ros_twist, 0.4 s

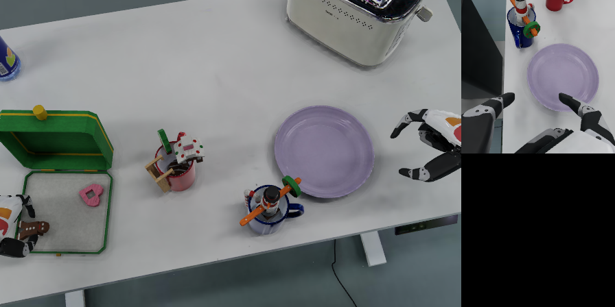R 403 -322 183, 7 67 -74, 100 -5 4, 55, tips -7 93 205, -9 170 212, -16 119 145, -37 124 145, -55 128 144. L 427 338 37, -3 -26 -96, 99 -12 0, 37, tips -16 115 185, -12 180 186, 1 134 131, 21 141 129, 39 150 128. Camera 148 9 948, 37 -7 -93, -18 -98 0

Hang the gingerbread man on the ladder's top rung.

right_twist: {linear: {x: 0.000, y: 0.000, z: 0.000}, angular: {x: 0.00, y: 0.00, z: 0.00}}
right_gripper: {position: 0.060}
right_thumb: {thumb_x: 0.000, thumb_y: 0.000, thumb_z: 0.000}
right_index: {index_x: 0.000, index_y: 0.000, index_z: 0.000}
right_middle: {middle_x: 0.000, middle_y: 0.000, middle_z: 0.000}
right_ring: {ring_x: 0.000, ring_y: 0.000, ring_z: 0.000}
right_little: {little_x: 0.000, little_y: 0.000, little_z: 0.000}
left_twist: {linear: {x: 0.000, y: -0.003, z: -0.018}, angular: {x: 0.00, y: 0.00, z: -0.01}}
left_gripper: {position: 0.034}
left_thumb: {thumb_x: 0.000, thumb_y: 0.000, thumb_z: 0.000}
left_index: {index_x: 0.000, index_y: 0.000, index_z: 0.000}
left_middle: {middle_x: 0.000, middle_y: 0.000, middle_z: 0.000}
left_ring: {ring_x: 0.000, ring_y: 0.000, ring_z: 0.000}
left_little: {little_x: 0.000, little_y: 0.000, little_z: 0.000}
